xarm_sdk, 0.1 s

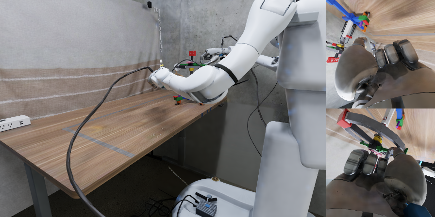R 431 -355 293, 50 29 -82, -79 -24 -57, 0, tips -41 -157 227, -41 -161 226, -20 -142 134, 1 -143 131, 21 -149 123. L 563 -62 180, -10 -75 -65, 99 -14 1, 11, tips -61 154 216, -61 173 216, -32 149 122, -11 151 120, 9 157 112. Camera -16 916 329, 50 -82 -27, -85 -52 0
right.set_servo_cartesian([430.9, -354.8, 292.9, -145.3, 6.2, -68.6])
right.set_gripper_position(0)
right.move_thumb(-40.9, -157.5, 226.8)
right.move_index(-41.0, -160.6, 226.0)
right.move_middle(-19.9, -142.3, 134.2)
right.move_ring(1.2, -142.9, 130.8)
right.move_little(20.9, -148.7, 123.5)
left.set_servo_cartesian([562.9, -61.7, 179.7, 179.2, 49.5, 81.1])
left.set_gripper_position(100)
left.move_thumb(-61.1, 154.3, 216.0)
left.move_index(-60.6, 172.9, 216.2)
left.move_middle(-31.6, 148.8, 122.2)
left.move_ring(-10.7, 150.6, 119.7)
left.move_little(9.0, 156.5, 112.4)

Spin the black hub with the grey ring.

right.set_servo_cartesian([431.4, -349.4, 294.9, -145.6, 4.1, -67.5])
right.move_thumb(-41.2, -157.2, 227.0)
right.move_index(-40.9, -160.5, 226.0)
left.set_servo_cartesian([562.9, -61.7, 179.7, 179.3, 49.5, 81.2])
left.set_gripper_position(116)
left.move_thumb(-61.1, 154.5, 215.9)
left.move_index(-60.6, 172.8, 216.2)
